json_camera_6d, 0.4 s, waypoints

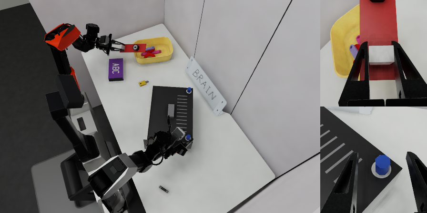R 114 136 1062, 71 -35 61, 65 66 -38, 50. L -222 -341 1366, 98 14 15, -14 99 -4, 24. Camera 1157, 0 -51 -86
{"right": {"position": [0.114, 0.136, 1.062], "rotation": [0.263, -0.667, -0.697, 0.652, 0.655, -0.381], "gripper": 0.050}, "left": {"position": [-0.222, -0.341, 1.366], "rotation": [0.159, -0.016, -0.987, -0.136, 0.990, -0.038], "gripper": 0.024}}

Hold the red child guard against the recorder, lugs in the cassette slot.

{"right": {"position": [0.114, 0.136, 1.062], "rotation": [0.263, -0.667, -0.697, 0.652, 0.655, -0.381], "gripper": 0.050}, "left": {"position": [-0.192, -0.263, 1.317], "rotation": [-0.163, 0.225, -0.961, -0.343, 0.900, 0.269], "gripper": 0.013}}
